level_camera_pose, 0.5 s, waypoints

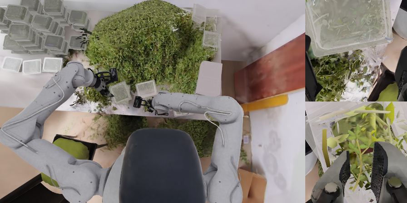R -29 1070 180, -33 94 7, 21 0 98, 20. L -247 933 251, 44 90 -5, 23 -17 -96, 74. Camera 1135, -1 98 19, 100 1 0
R493767295467594507521500598020 L438733313544590495523483404074

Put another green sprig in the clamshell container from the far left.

R491771295467594508522500598015 L438733313544590494523483404075
